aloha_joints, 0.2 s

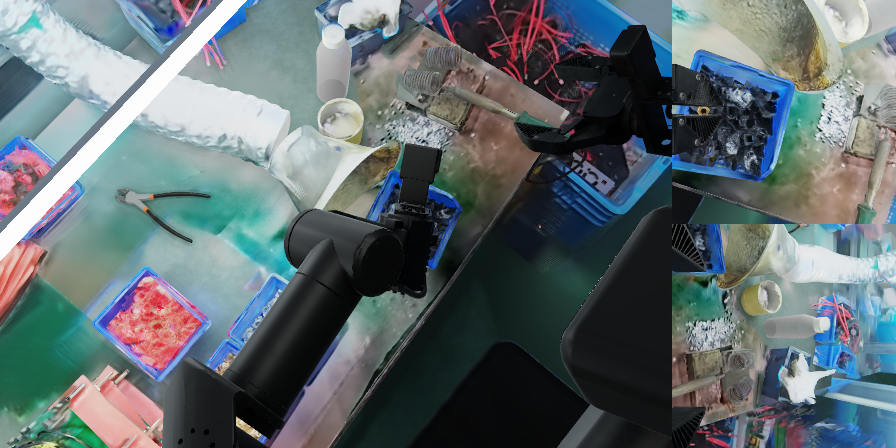R joints 51 -30 -42 -154 -57 50 -6, 342 -334 237, 80 13 -58, 16 -99 0, 108. L joints -63 18 -85 -100 96 56 43, 363 -115 99, 25 -39 -88, -84 -54 0, 9. Camera 176 227 1117, 24 -25 -94, -72 -69 0
[-1.095, 0.317, -1.478, -1.751, 1.680, 0.979, 0.745, 0.09, 0.893, -0.531, -0.741, -2.690, -0.999, 0.873, -0.108, 1.00]

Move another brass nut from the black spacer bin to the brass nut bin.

[-1.114, 0.373, -1.484, -1.792, 1.653, 0.998, 0.690, 0.00, 0.893, -0.531, -0.741, -2.690, -0.999, 0.873, -0.108, 1.00]
